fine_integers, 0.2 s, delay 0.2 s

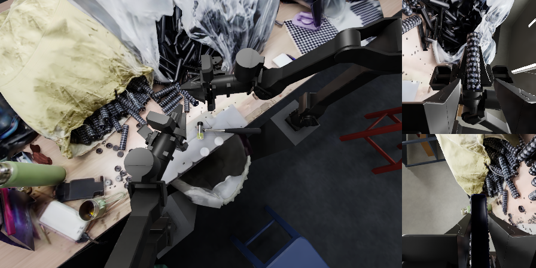R 287 5 163, 54 83 -11, -19 0 -98, 16. L 227 57 175, 52 -85 -8, 18 2 98, 41. Camera 47 123 603, 22 -16 -96, -60 -80 0
28658,519,16314,-15747,6085,-3113,1622,22715,5693,17455,15535,5825,2919,4097

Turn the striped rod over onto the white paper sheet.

27753,1547,15647,-16655,4806,-3570,0,22464,8106,18110,16261,5830,3581,4178
